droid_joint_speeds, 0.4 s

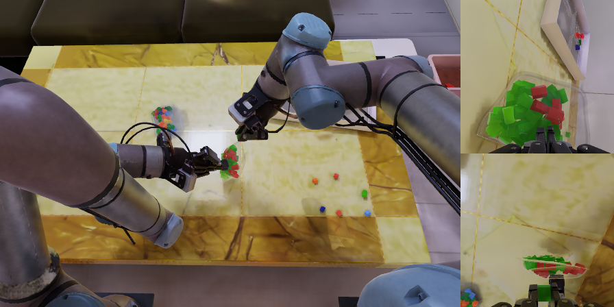R joints 99 -88 112 -112 -67 -94, 423 6 193, -9 39 -92, -97 -23 -1, 15. L joints 62 -62 147 -224 -129 -241, 384 56 106, 21 -84 -50, 12 -49 87, 4. Camera 1 -1 857, 49 5 -87, 2 -100 -4

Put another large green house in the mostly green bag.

[-0.02, 0.05, 0.09, -0.13, 0.00, -0.02, 1.00, 0.00, 0.00, 0.00, 0.00, 0.00, 0.00, 1.00]
